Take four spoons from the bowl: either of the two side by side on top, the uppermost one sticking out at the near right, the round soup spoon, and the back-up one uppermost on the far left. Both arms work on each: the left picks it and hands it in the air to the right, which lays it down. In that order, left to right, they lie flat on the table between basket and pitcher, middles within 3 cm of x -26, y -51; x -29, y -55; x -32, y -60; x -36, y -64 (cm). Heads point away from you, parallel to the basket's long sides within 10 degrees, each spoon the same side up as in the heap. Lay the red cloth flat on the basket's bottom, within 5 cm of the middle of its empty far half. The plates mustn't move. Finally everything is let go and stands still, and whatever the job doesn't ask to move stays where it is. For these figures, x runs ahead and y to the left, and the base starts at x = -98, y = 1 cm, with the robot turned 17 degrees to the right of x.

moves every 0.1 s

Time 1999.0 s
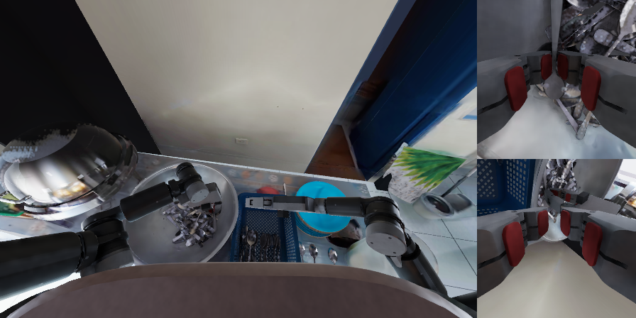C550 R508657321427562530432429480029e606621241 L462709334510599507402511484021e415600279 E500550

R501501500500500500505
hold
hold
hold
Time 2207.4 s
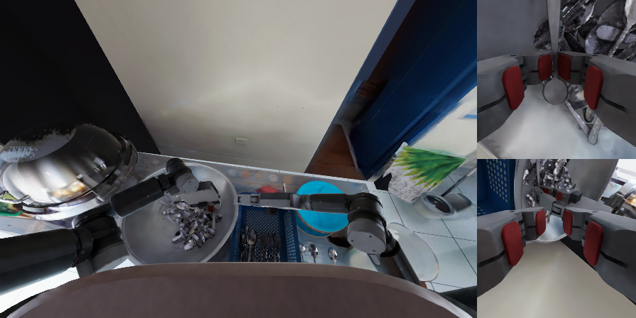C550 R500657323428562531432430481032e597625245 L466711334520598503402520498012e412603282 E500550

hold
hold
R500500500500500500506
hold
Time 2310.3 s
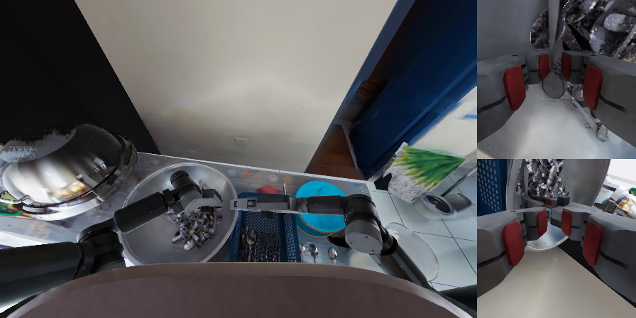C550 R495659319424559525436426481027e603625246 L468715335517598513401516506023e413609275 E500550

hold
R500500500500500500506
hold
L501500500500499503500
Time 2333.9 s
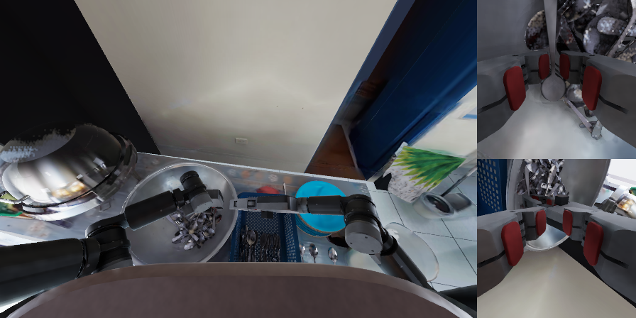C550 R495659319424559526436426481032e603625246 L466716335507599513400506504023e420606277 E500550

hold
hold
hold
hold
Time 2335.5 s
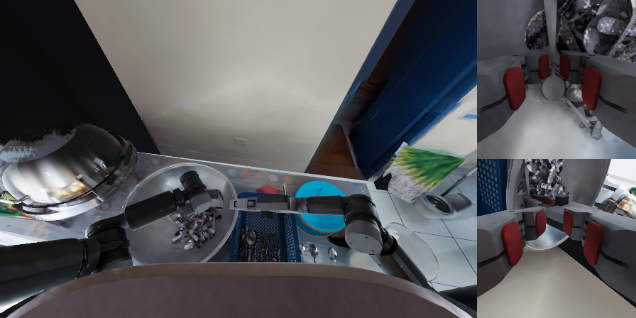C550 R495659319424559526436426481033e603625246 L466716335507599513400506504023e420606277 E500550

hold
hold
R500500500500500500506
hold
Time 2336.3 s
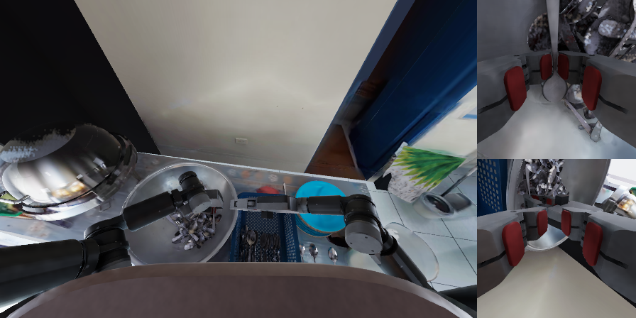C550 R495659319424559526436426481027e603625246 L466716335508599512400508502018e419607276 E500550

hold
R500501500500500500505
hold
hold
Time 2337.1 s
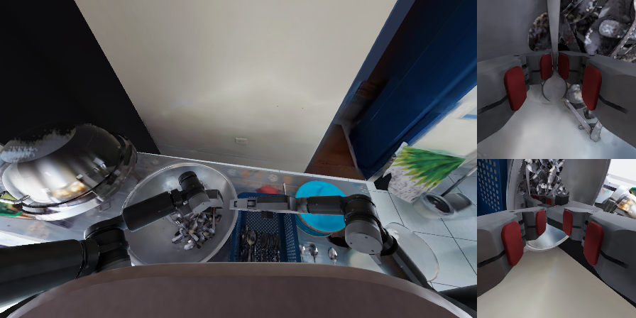C550 R495659319424559526436426481032e603625246 L466716335509599513400508501018e418607276 E500550

R500500500
hold
R500500500500500500505
hold
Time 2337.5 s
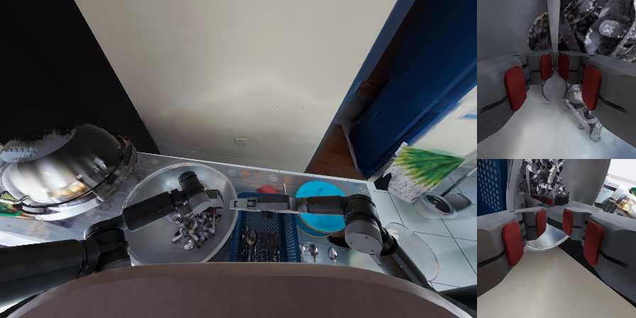C550 R496659319424559526436426481029e603625246 L466716335509599513400508501018e418607276 E500550

hold
hold
R500501500500500500505
hold
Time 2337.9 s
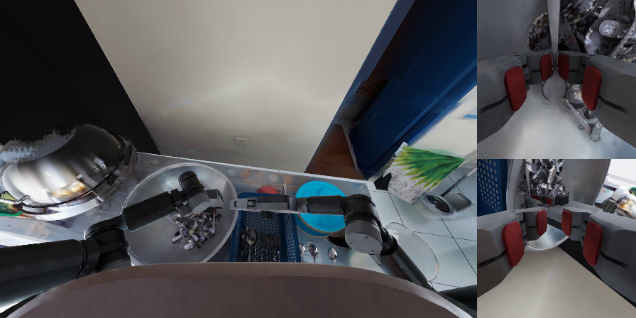C550 R496659319424559526436426481027e603625246 L466716335509599513400508501018e418607276 E500550

hold
R500500500500500500506
hold
hold
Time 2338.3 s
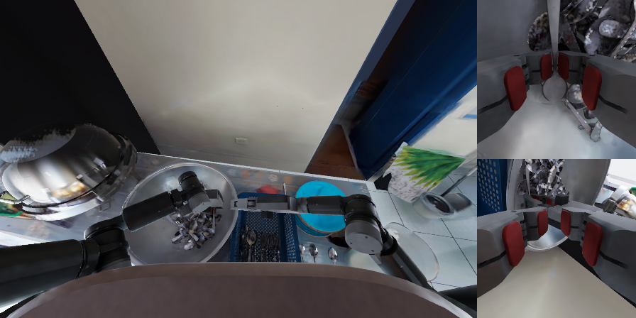C550 R495659319424559526436426481029e603625246 L466716335509599513400508501018e418607276 E500550

hold
hold
hold
hold
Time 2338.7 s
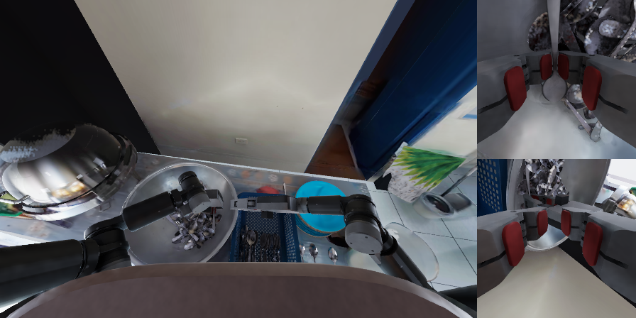C550 R495659319424559526436426481030e603625246 L466716335509599513400508501018e418607276 E500550

R500500500500500500505
R500500500
hold
R500500500500500500507
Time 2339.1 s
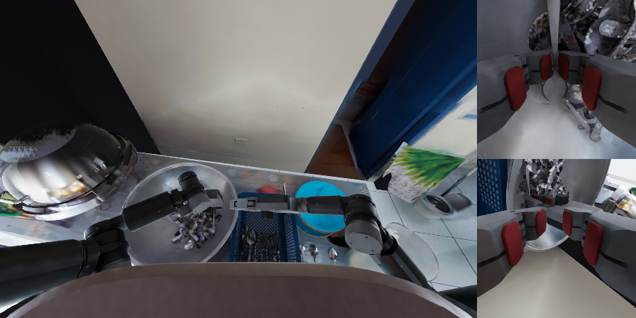C550 R496659319424559526436426481032e603625246 L466716335509599513400508501018e418607276 E500550

hold
hold
hold
hold
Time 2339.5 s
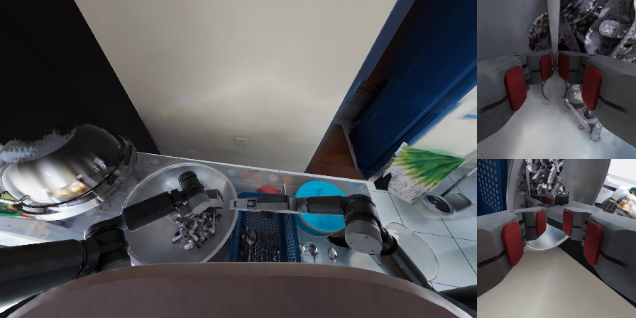C550 R496659319424560526436426481029e603625246 L466716335509599513400508501018e418607276 E500550

hold
hold
R500501500500500500505
hold
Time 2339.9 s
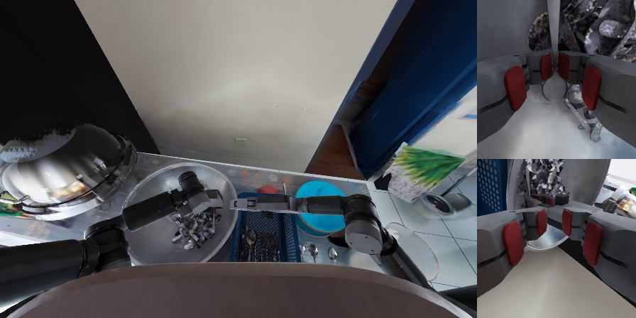C550 R496659319424559526436426481028e603625246 L466716335509599513400508501018e418607276 E500550

hold
R499500500500500500505
hold
hold
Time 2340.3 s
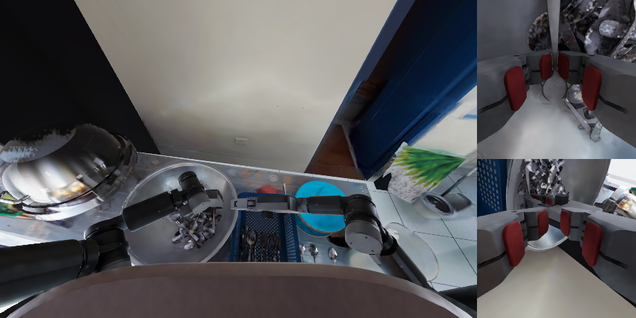C550 R495659319424559526436426481028e603625246 L466716335509599513400508501018e418607276 E500550

R500500500500500500505
L499500500500500500495
L500500500500500500495
L500500500500500500506
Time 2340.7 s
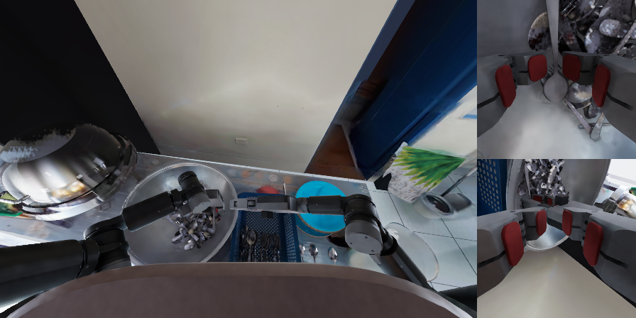C550 R495659319424559526436426481031e603625246 L466716335509599513400509501010e418607276 E500550

hold
L500500500500500500506
hold
L500501500500500500505
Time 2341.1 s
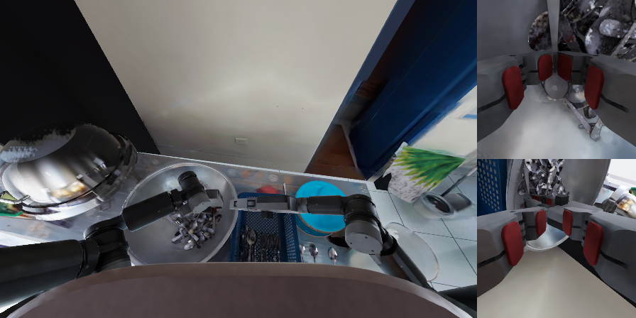C550 R495659319424559526436426481029e603625246 L466716335509599513400509501012e418607276 E500550

hold
hold
R500501500500500500506
hold
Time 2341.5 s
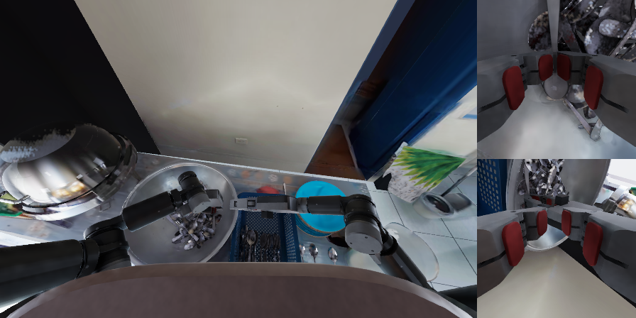C550 R495659319424559526436426481029e603625246 L466716335509599513400509501011e418607276 E500550

hold
R500500500500500500506
hold
hold
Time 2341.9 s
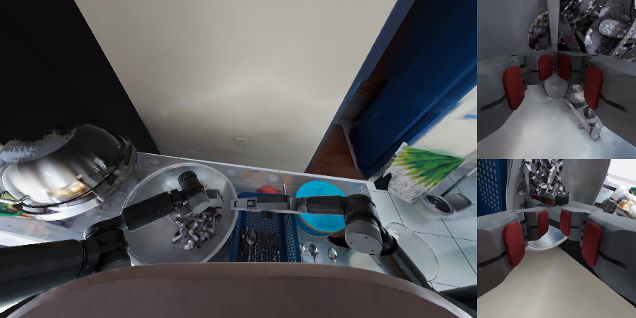C550 R495659319424559526436426481028e603625246 L466716335509599513400509501011e418607276 E500550

R500500500500500500505
hold
hold
hold
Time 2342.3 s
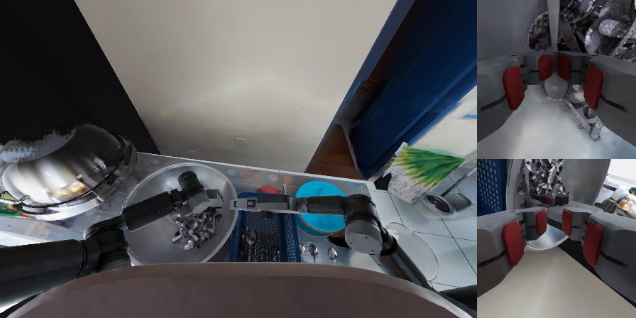C550 R495659319424559526436426481030e603625246 L466716335509599513400509501011e418607276 E500550

hold
hold
hold
R500501500500500500506
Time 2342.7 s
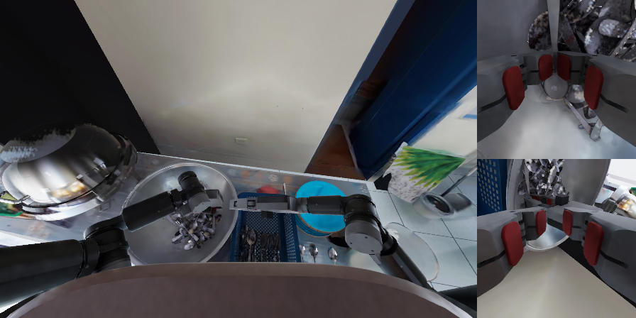C550 R495659319424559526436426481032e603625246 L466716335509599513400509501011e418607276 E500550

hold
hold
R500500500500500500505
hold
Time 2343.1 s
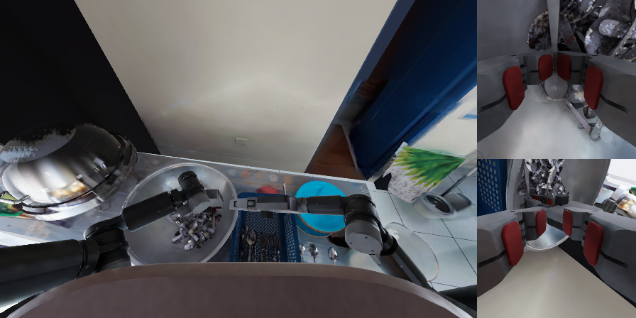C550 R495659319424559526436426481029e603625246 L466716335509599513400509501011e418607276 E500550

hold
hold
hold
hold
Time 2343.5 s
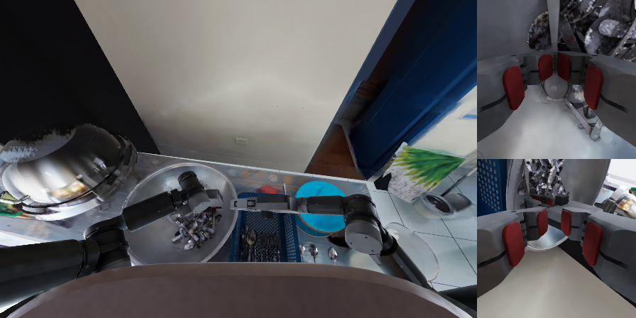C550 R495659319424559526436426481027e603625246 L466716335509599513400509501011e418607276 E500550

hold
R500501500500500500505
hold
hold
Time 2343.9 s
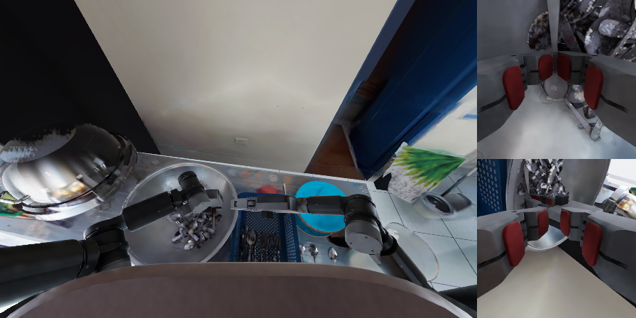C550 R495659319424559526436426481025e603625246 L466716335509599513400509501011e418607276 E500550

R500500500500500500506
hold
hold
hold
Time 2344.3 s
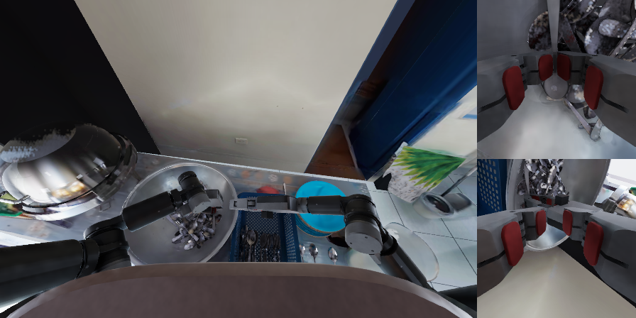C550 R495659319424559526436426481032e603625246 L466716335509599513400509501011e418607276 E500550

hold
hold
hold
hold
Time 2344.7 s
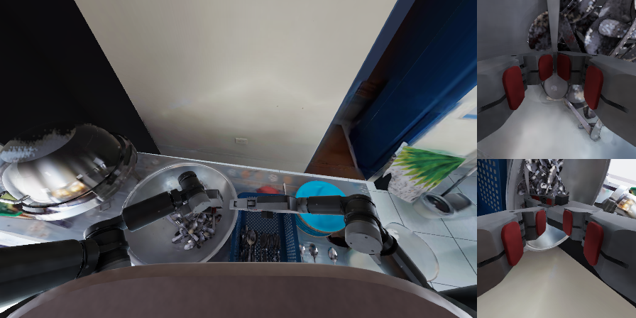C550 R495659319424559526436426481031e603625246 L466716335509599513400509501011e418607276 E500550

hold
hold
R500500500500500500506
hold
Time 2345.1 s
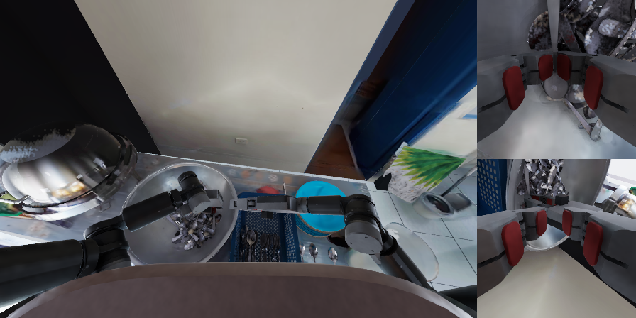C550 R495659319424559526436426481028e603625246 L466716335509599513400509501011e418607276 E500550

hold
R500500500500500500505
hold
hold
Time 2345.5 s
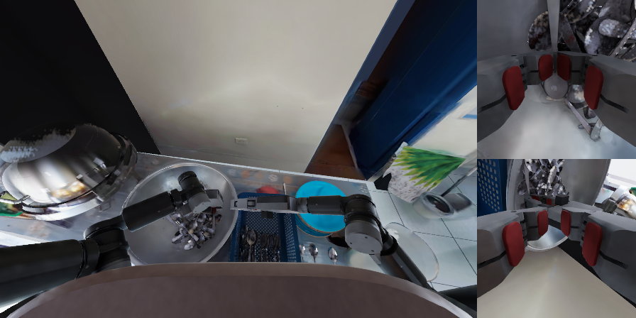C550 R495659319424559526436426481027e603625246 L466716335509599513400509501011e418607276 E500550

hold
R500501500500500500505
hold
hold
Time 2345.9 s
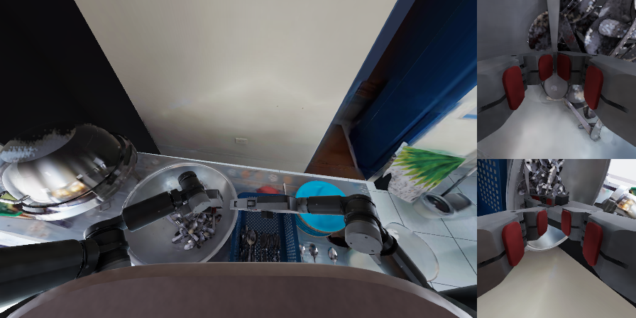C550 R495659319424559526436426481030e603625246 L466716335509599513400509501011e418607276 E500550

R500500500500500500505
hold
hold
R500500500500500500506
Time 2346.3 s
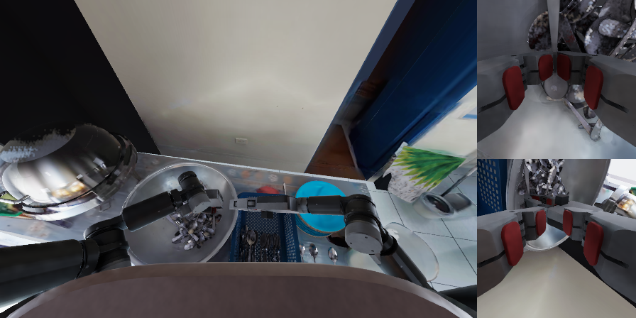C550 R495659319424559526436426481032e603625246 L466716335509599513400509501011e418607276 E500550

hold
hold
R500501500500500500506
hold
